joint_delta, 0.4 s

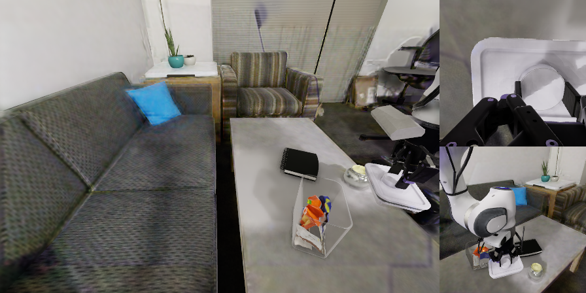R joints -9 53 2 -116 -10 169 122, 528 -48 173, -2 0 -100, 85 -53 -2, 50. Camera 274 480 508, 82 -14 -55, -18 -98 -1

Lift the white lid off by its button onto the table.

R503603494580494530488461
